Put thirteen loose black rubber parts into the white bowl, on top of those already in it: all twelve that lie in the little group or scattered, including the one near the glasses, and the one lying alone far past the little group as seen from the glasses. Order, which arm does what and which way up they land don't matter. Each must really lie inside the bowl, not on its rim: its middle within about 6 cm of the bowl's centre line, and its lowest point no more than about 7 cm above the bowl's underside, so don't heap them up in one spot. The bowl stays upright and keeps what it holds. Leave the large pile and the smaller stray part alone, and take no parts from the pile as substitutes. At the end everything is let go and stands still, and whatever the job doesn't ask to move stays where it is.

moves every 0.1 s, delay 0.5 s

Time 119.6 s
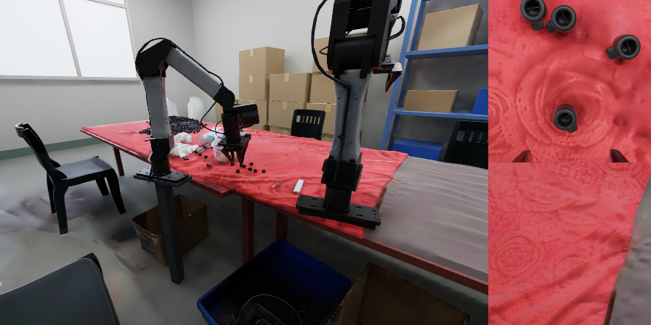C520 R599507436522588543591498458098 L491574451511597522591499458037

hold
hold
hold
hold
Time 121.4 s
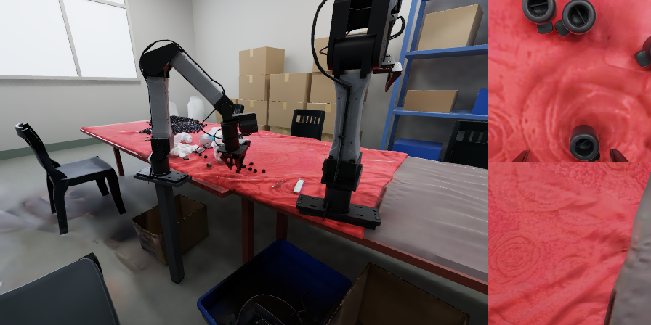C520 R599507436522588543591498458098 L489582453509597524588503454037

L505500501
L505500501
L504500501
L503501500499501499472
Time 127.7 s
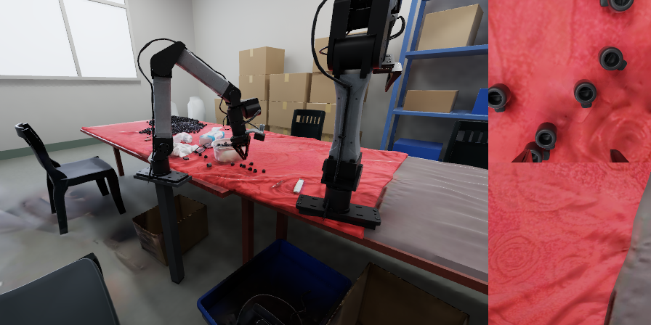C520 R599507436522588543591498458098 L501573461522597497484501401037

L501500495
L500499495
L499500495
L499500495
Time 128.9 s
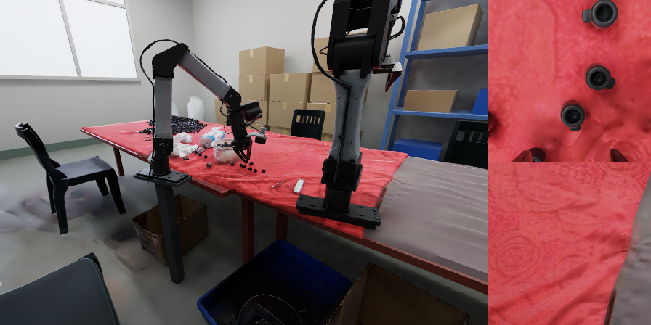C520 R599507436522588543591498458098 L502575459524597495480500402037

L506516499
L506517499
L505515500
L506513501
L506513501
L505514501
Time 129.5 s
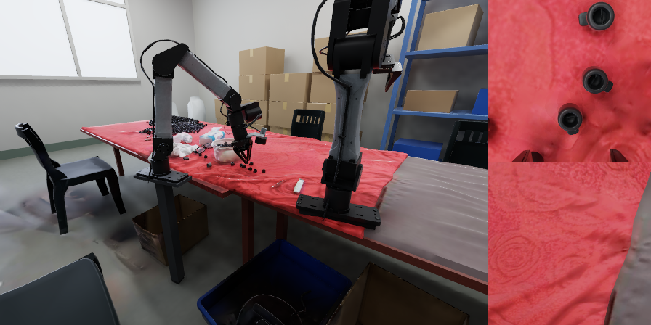C520 R599507436522588543591498458098 L503577459525597494479500402037

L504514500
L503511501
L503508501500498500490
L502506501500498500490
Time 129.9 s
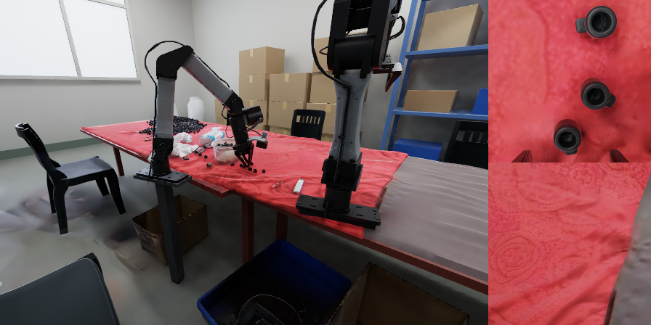C520 R599507436522588543591498458098 L504580458525597494478500402037

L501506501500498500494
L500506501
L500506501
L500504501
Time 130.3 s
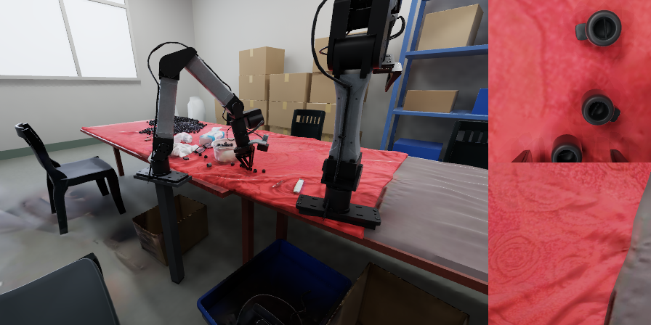C520 R599507436522588543591498458098 L505582458525597494478500402033

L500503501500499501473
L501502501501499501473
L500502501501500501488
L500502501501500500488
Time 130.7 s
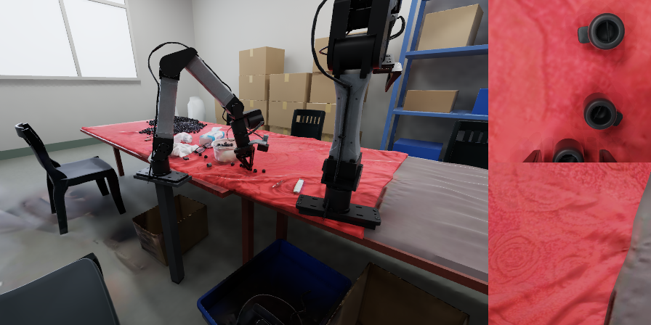C520 R599507436522588543591498458098 L505583458525597494478500402027

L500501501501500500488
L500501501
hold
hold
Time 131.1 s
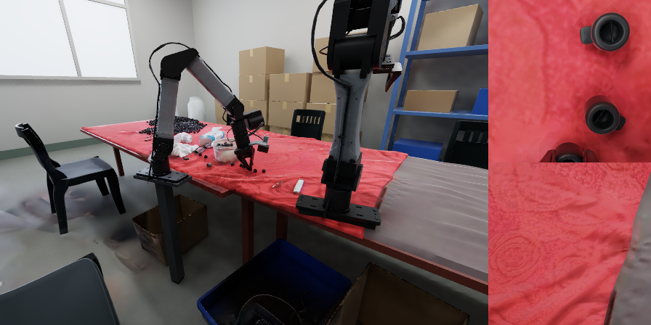C520 R599507436522588543591498458098 L505584458525597494480499402014

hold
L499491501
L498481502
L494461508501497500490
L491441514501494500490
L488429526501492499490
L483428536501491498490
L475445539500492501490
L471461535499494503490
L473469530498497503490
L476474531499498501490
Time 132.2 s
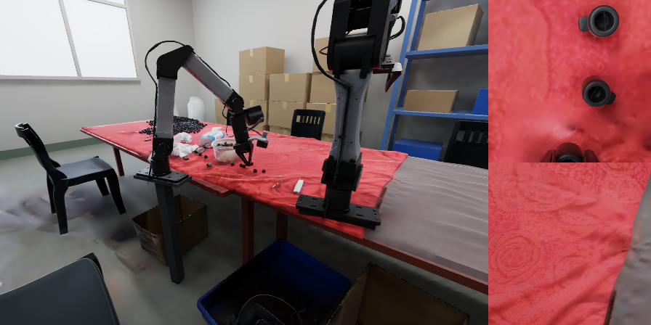C520 R599507436522588543591498458098 L504573461525597496483500401014

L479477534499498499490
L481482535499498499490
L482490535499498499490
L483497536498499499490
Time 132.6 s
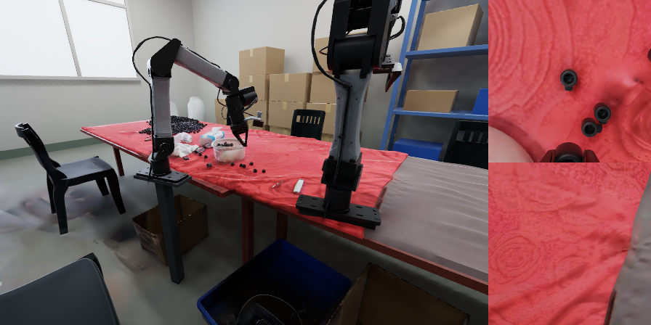C520 R599507436522588543591498458098 L498561475524597499495501400014

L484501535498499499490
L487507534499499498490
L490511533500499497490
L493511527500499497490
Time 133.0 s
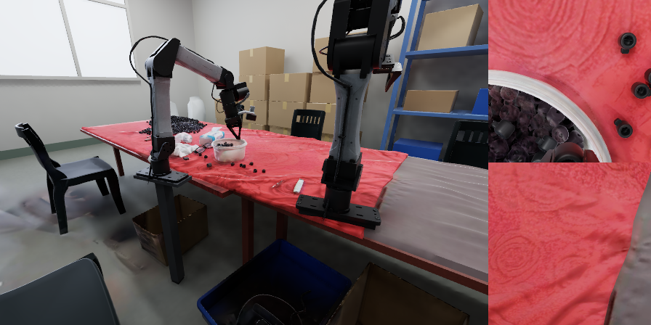C520 R599507436522588543591498458098 L491557488524597502502501400014

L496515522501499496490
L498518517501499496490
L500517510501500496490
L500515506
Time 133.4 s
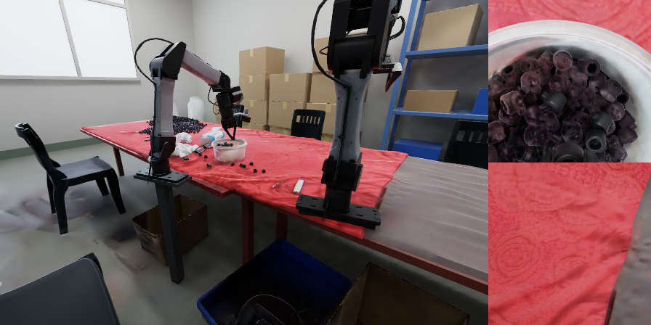C520 R599507436522588543591498458098 L485562499522598501507499400013

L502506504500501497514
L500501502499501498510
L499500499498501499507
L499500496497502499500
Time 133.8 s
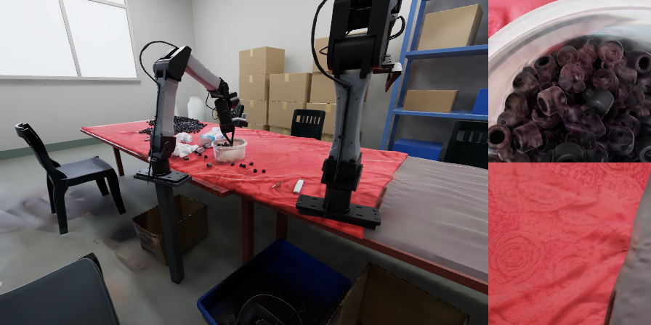C520 R599507436522588543591498458098 L483569505522597502510500401013

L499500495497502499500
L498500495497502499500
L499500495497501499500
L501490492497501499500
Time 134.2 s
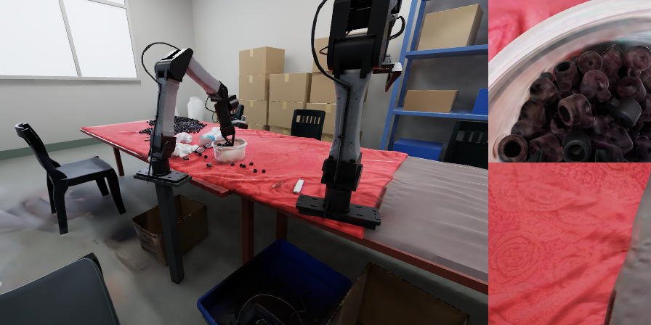C520 R599507436522588543591498458098 L484571507524597505511503401023

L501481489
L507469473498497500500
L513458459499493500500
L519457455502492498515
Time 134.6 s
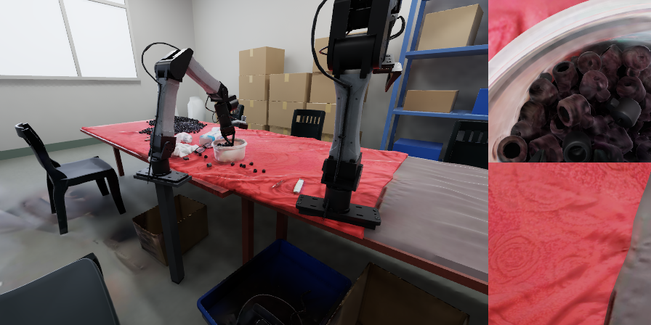C520 R599507436522588543591498458098 L484571507525597505510503400023

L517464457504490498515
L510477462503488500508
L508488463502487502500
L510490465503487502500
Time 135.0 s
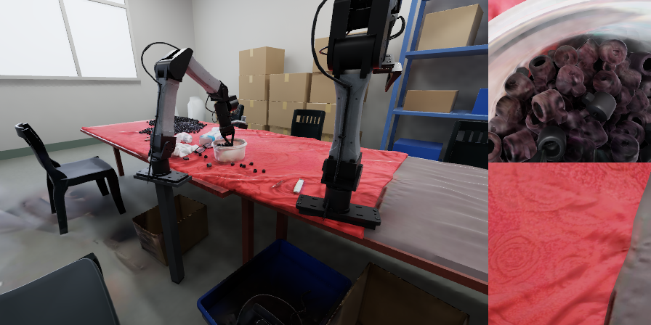C520 R599507436522588543591498458098 L486568500524597499509497400023

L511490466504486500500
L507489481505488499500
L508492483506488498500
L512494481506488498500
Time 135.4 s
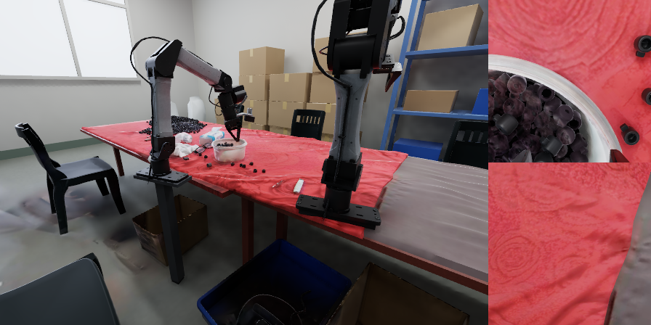C520 R599507436522588543591498458098 L492560484525597499513496401037

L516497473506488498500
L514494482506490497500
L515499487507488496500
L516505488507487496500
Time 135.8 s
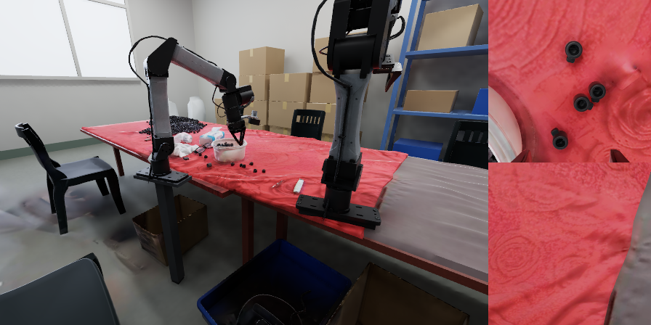C520 R599507436522588543591498458098 L495560472522598499519495402037

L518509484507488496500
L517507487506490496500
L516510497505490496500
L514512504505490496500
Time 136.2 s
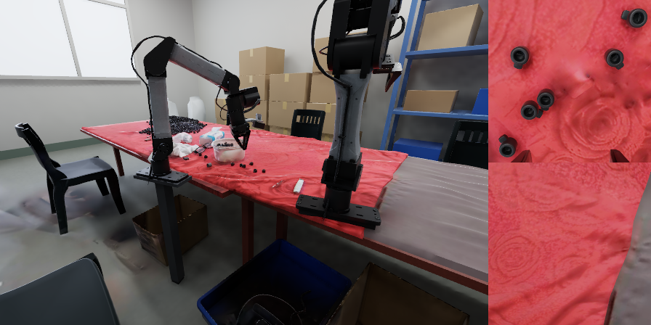C520 R599507436522588543591498458098 L499562461520598500523496403037

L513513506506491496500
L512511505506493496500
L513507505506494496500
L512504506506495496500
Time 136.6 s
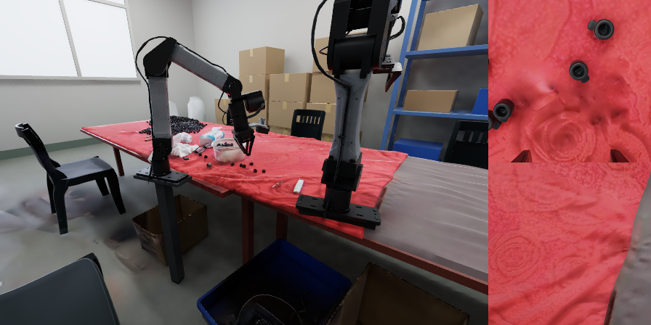C520 R599507436522588543591498458098 L503567453520598503528497404037

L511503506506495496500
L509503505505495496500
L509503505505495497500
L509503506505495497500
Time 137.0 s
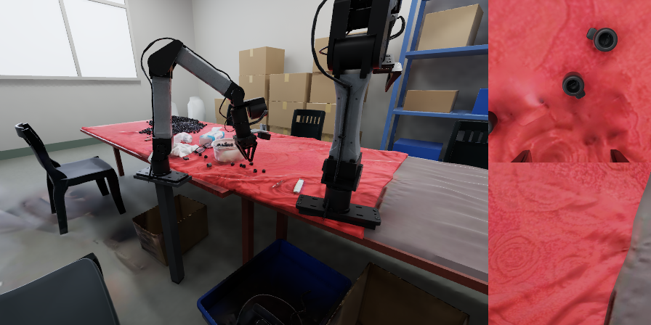C520 R599507436522588543591498458098 L504572452520598504533497406037

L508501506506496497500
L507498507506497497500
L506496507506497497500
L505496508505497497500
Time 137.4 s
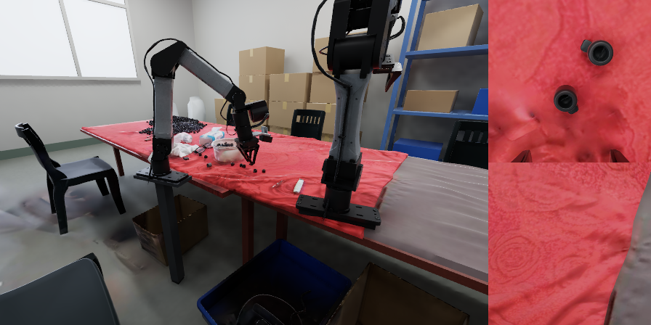C520 R599507436522588543591498458098 L506575452521598504535497406037

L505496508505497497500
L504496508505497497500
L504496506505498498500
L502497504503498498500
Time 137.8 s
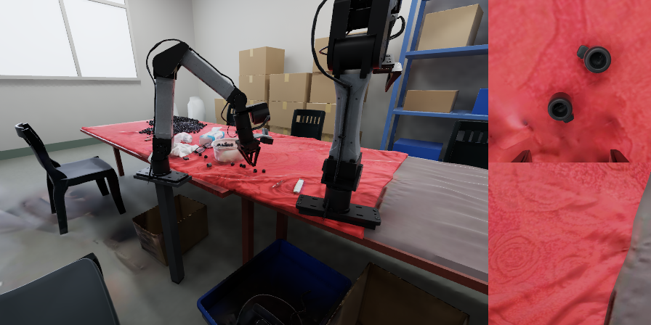C520 R599507436522588543591498458098 L506576452521598505536497407037

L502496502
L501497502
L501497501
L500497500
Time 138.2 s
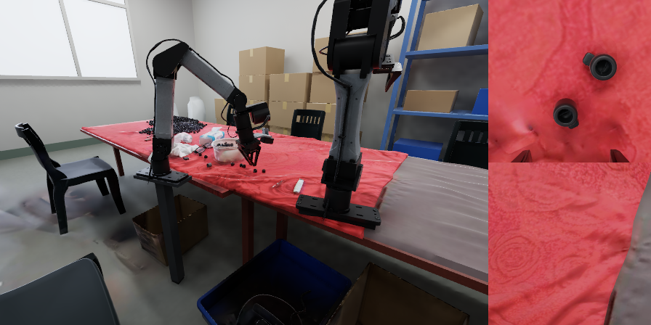C520 R599507436522588543591498458098 L507576453522597508537499407037

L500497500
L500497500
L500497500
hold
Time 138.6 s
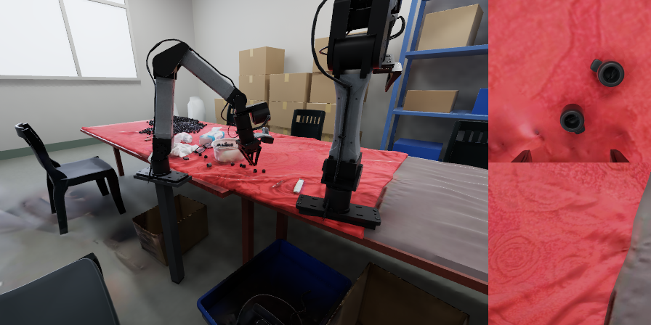C520 R599507436522588543591498458098 L507576454522597510538501408037

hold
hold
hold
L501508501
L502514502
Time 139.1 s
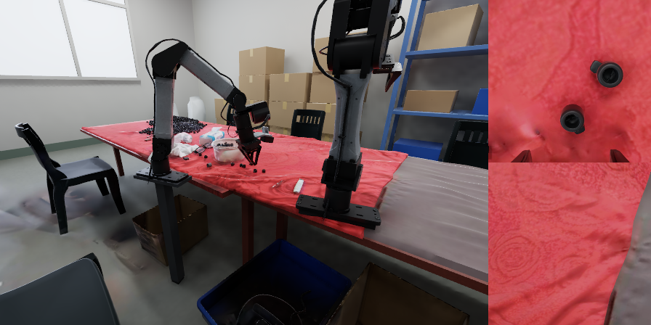C520 R599507436522588543591498458098 L508575454523597510538500408037

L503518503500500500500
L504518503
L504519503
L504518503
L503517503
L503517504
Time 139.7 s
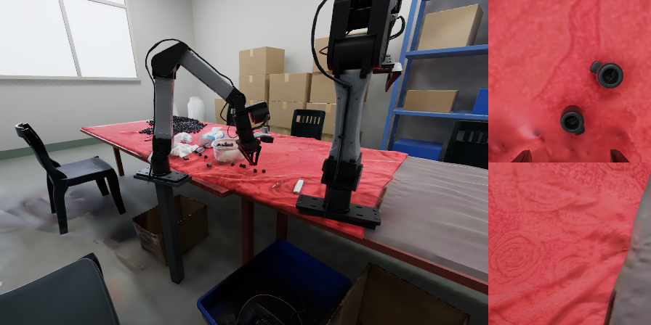C520 R599507436522588543591498458098 L508576454524597510538500408037

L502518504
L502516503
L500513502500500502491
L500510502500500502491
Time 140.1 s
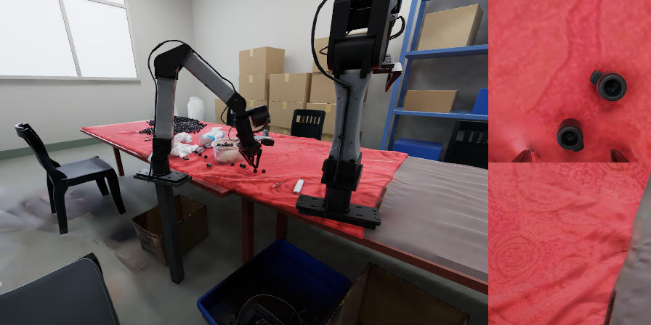C520 R599507436522588543591498458098 L509579454525596510538500408037

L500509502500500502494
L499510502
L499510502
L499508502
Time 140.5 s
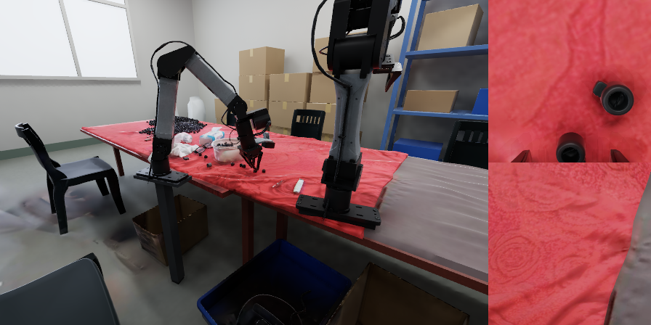C520 R599507436522588543591498458098 L510581454525596510539500408033

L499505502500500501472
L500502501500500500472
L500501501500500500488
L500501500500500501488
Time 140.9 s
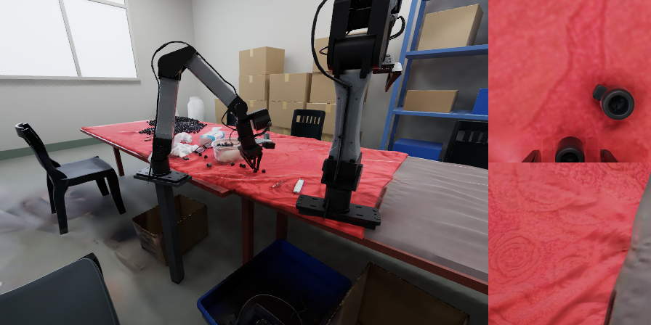C520 R599507436522588543591498458098 L510583454524596510539500408028

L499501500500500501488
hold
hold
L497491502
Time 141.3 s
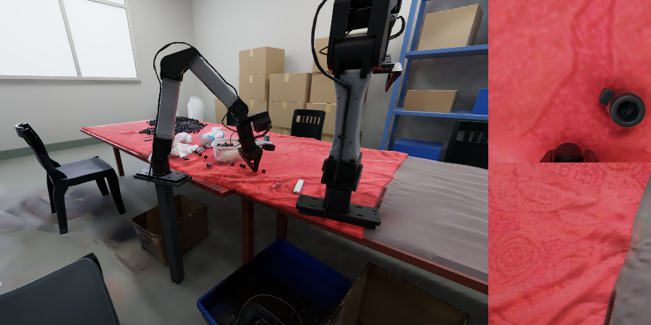C520 R599507436522588543591498458098 L510584455524597510539500408014

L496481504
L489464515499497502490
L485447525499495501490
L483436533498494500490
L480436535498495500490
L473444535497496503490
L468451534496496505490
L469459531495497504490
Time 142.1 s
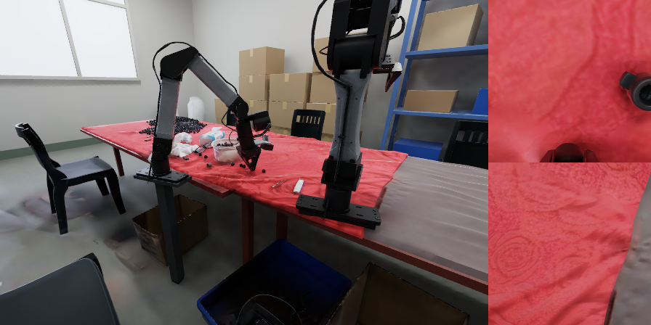C520 R599507436522588543591498458098 L506579459519598511542502409014

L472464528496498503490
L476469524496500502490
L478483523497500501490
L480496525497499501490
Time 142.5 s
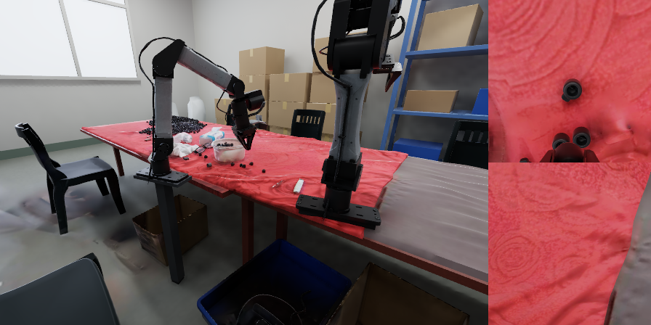C520 R599507436522588543591498458098 L500563475517598512551502414014

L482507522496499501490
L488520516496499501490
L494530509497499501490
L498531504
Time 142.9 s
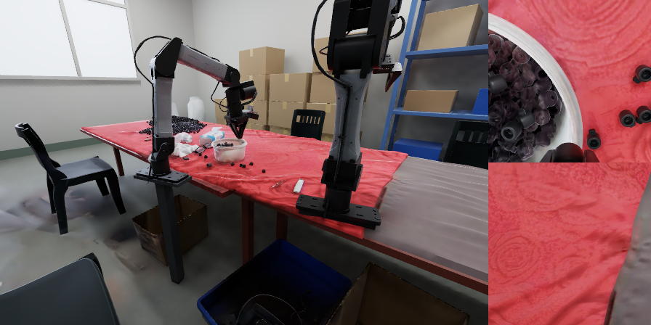C520 R599507436522588543591498458098 L492555487513598511556502417014

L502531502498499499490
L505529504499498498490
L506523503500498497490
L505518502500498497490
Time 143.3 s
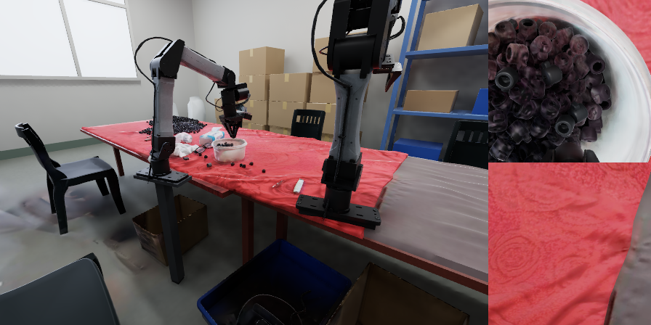C520 R599507436522588543591498458098 L485560494509599509559502419014

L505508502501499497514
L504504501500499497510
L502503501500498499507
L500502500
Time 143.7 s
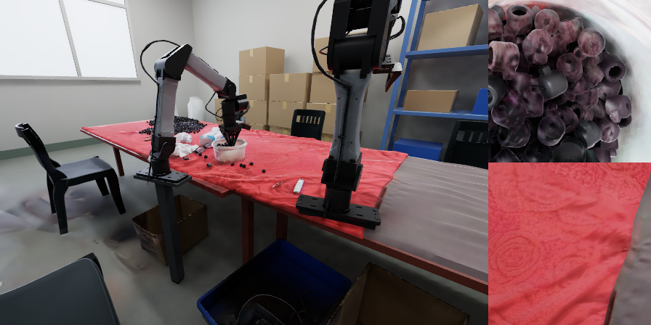C520 R599507436522588543591498458098 L484571494506600507559502419014

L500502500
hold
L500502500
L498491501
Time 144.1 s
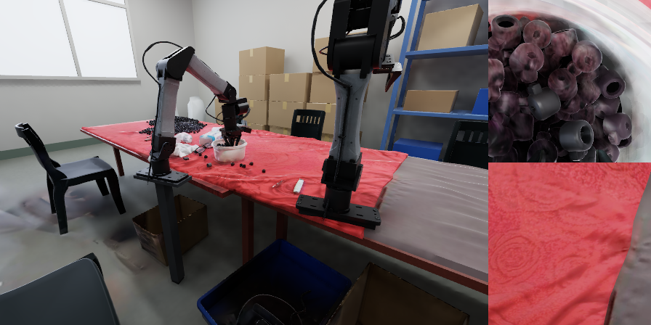C520 R599507436522588543591498458098 L486573494509599507559500419023

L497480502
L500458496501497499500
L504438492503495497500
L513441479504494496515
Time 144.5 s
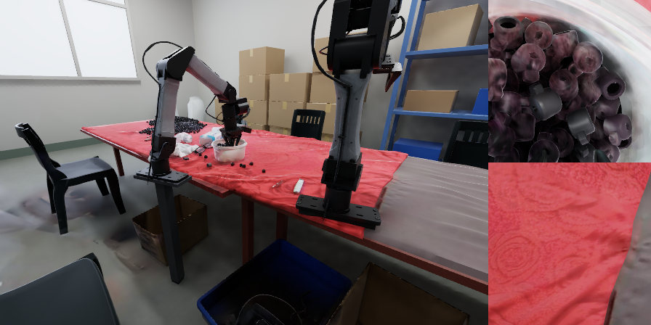C520 R599507436522588543591498458098 L486573494509599507560500420022

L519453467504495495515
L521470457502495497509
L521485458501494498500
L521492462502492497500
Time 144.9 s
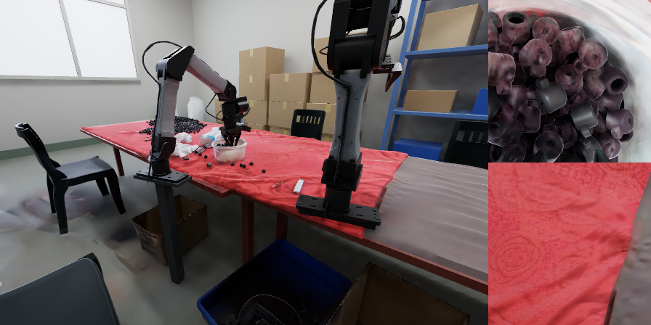C520 R599507436522588543591498458098 L485568495508599507563500422022

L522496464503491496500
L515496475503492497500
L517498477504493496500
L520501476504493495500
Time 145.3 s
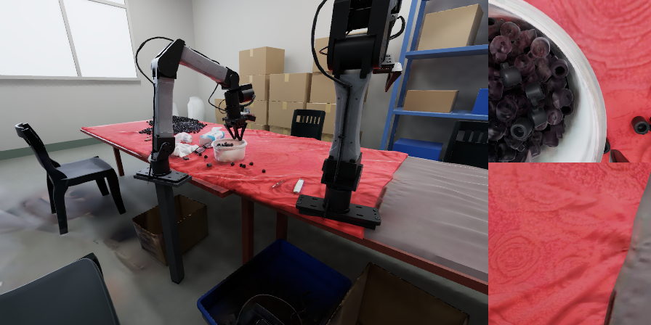C520 R599507436522588543591498458098 L493559484511599510564501423037

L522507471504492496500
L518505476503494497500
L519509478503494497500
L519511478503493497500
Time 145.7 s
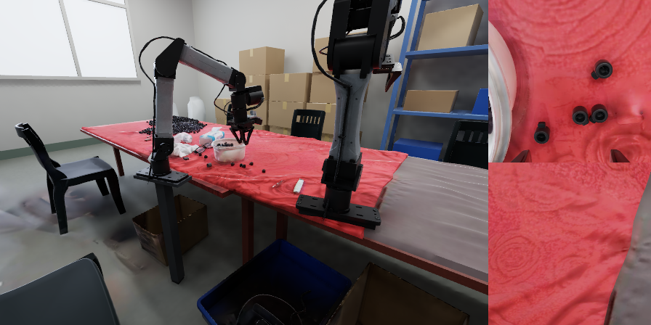C520 R599507436522588543591498458098 L499560473511599511568501427037

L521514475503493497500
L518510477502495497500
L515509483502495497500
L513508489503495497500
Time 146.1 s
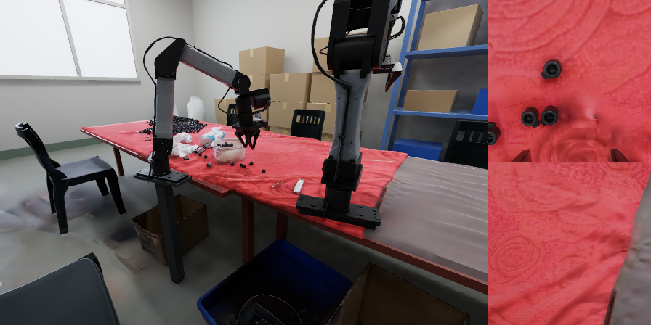C520 R599507436522588543591498458098 L505563464513598514571501430037

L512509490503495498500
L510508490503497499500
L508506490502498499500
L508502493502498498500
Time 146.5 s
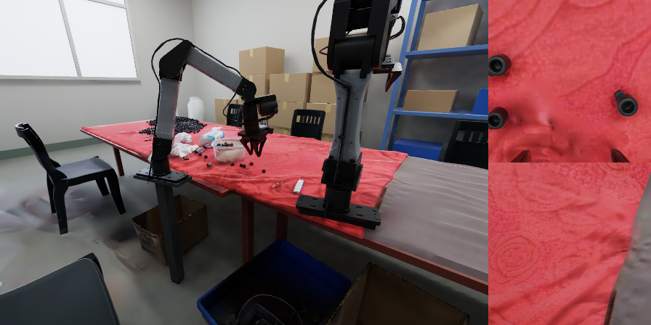C520 R599507436522588543591498458098 L510569456513598516574501432037

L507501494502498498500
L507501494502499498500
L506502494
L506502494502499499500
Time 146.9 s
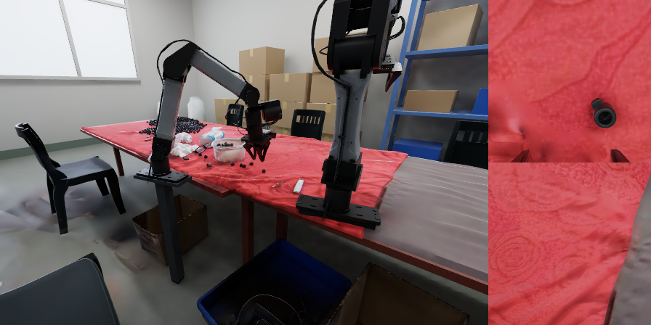C520 R599507436522588543591498458098 L513573454513598518576501435037

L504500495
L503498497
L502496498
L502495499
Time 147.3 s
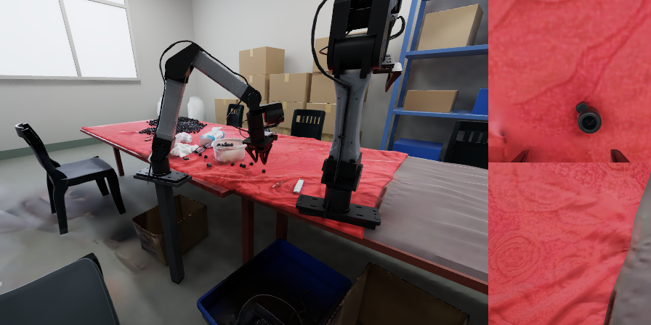C520 R599507436522588543591498458098 L515575452514597518578500437037

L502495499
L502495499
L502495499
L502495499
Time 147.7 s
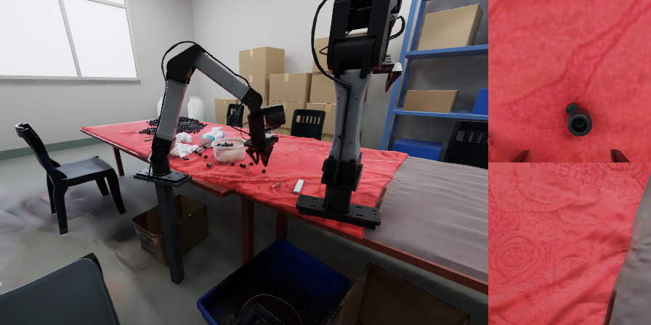C520 R599507436522588543591498458098 L515576451514597519578501438037

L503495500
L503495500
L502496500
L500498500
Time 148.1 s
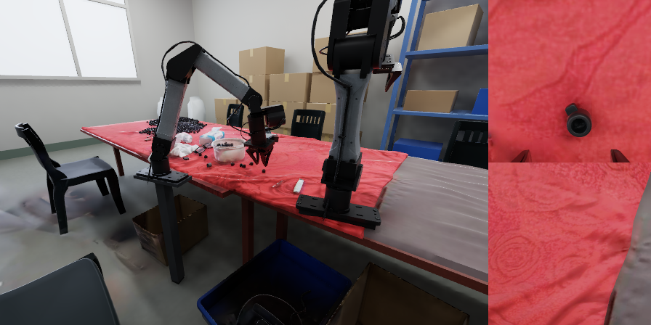C520 R599507436522588543591498458098 L515576451514597520578501438037

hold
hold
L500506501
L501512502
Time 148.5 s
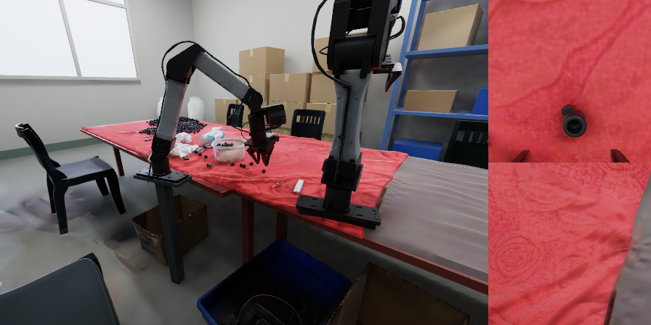C520 R599507436522588543591498458098 L516575451515597520578501438037

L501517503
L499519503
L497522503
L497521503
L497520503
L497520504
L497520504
